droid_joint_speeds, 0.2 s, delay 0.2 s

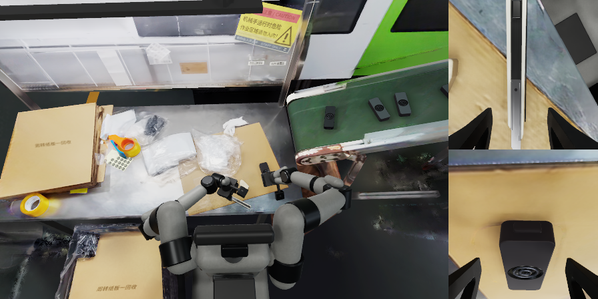R joints -48 48 -83 -82 -94 -20 -17, 429 -220 43, 38 9 -92, -23 97 0, 68. L joints -11 31 -50 -110 -46 18 -79, 335 -16 50, -18 -29 -94, -86 50 1, 44. Camera -130 16 1290, 51 0 -86, -2 -100 -1

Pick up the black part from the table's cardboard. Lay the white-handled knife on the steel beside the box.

[0.06, -0.10, 0.05, 0.15, -0.05, 0.00, 0.04, 0.27, 0.04, -0.07, 0.01, 0.14, -0.05, -0.07, 0.07, 0.54]
